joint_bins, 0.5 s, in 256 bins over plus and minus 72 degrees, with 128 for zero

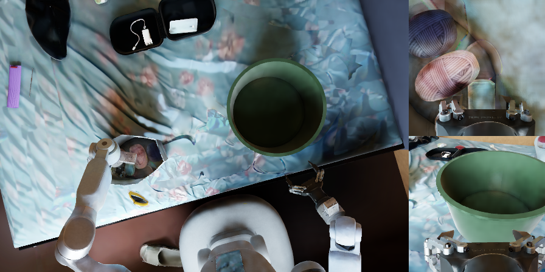R joints -114 76 72 136 19 -33 -38, 290 -335 204, 76 21 -61, 26 -97 0, 103. L joints -35 -54 111 -65 -25 -4 62, 467 359 48, -24 9 -97, -89 38 26, 66. Camera 445 -63 1488, 5 3 -100, -27 -96 -5

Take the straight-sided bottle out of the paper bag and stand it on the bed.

128 128 128 128 128 128 128 255 135 128 126 131 130 128 125 160
